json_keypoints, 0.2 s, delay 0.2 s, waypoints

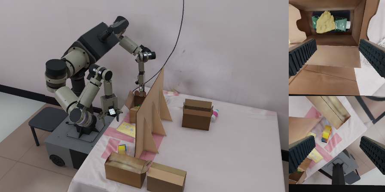R 329 -438 382, -1 -1 -100, -69 -72 2, 76. L 293 175 188, 6 -7 -100, -19 98 -8, 71. Camera 886 -1413 1325, -28 78 -56, 94 34 0
{"right": {"points": [330.8, -436.8, 502.2, 362.2, -404.0, 381.3, 296.2, -473.0, 383.1]}, "left": {"points": [285.8, 184.1, 307.7, 284.5, 219.7, 184.4, 301.8, 130.6, 192.1]}}

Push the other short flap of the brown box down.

{"left": {"points": [282.3, 202.6, 313.3, 281.1, 237.5, 190.0, 298.3, 149.7, 197.7]}}
